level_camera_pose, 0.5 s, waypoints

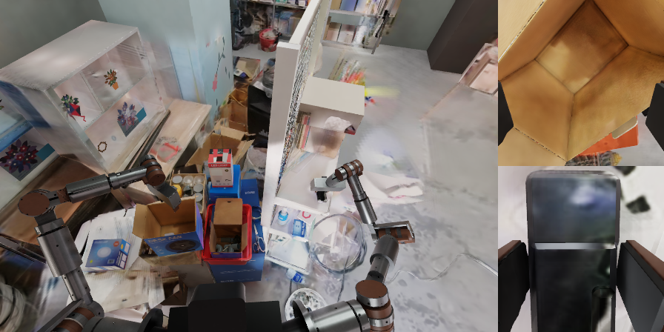R 375 1061 684, 1 94 34, 100 0 -3, 47. L -343 918 522, 0 100 1, 81 0 -58, 72. Camera 1453, 0 78 62, 100 0 0
R594765421501594534600500497047 L414730380500600501581500442072

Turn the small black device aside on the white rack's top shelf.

R594766421506594534598500483060 L414730380500600501581501442072
